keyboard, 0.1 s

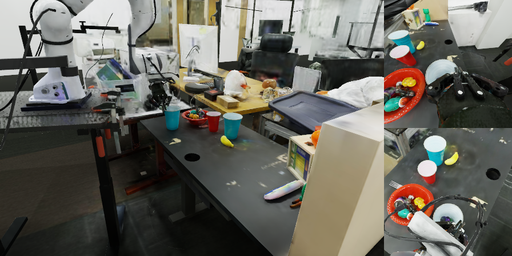R -145 436 1218, 31 57 -76, -93 1 -38, 8. Camera 548, 0 40 92, 100 -1 0

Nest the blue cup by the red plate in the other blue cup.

> r2 x8
